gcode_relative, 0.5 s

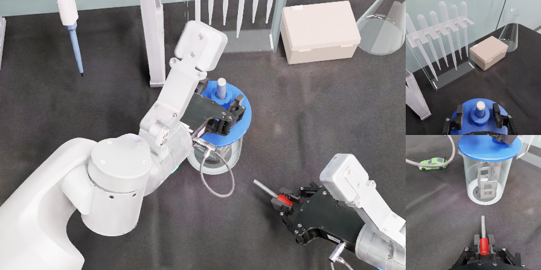R 424 -113 42, 60 63 -50, 72 -69 0, 13. L 546 -25 143, 71 -48 -52, -56 -83 0, 47. Camera 167 24 784, 45 -3 -89, -8 -100 0

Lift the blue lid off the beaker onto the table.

T1 G91 G1 X-1.9 Y0.0 Z-18.9 A0.0 B0.0 C0.0 S0.0
T2 G91 G1 X1.0 Y0.2 Z1.2 A0.0 B-0.2 C0.3 S16.6
